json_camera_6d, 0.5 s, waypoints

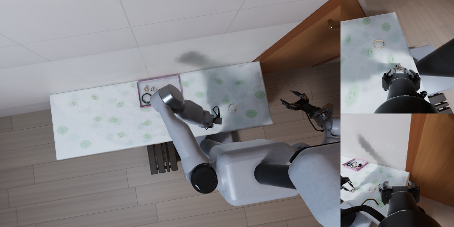R 710 -113 1067, -45 -60 66, 84 -54 8, 88. L 314 64 1272, 40 11 91, -8 99 -8, 29. Camera 1284, 0 -8 -100
{"right": {"position": [0.710, -0.113, 1.067], "rotation": [-0.312, -0.592, -0.743, 0.839, -0.539, 0.077], "gripper": 0.088}, "left": {"position": [0.314, 0.064, 1.272], "rotation": [0.912, 0.038, -0.408, -0.079, 0.993, -0.083], "gripper": 0.029}}

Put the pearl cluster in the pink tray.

{"right": {"position": [0.710, -0.113, 1.067], "rotation": [-0.312, -0.592, -0.743, 0.839, -0.539, 0.077], "gripper": 0.088}, "left": {"position": [0.314, 0.063, 1.258], "rotation": [0.912, 0.041, -0.408, -0.079, 0.994, -0.078], "gripper": 0.025}}
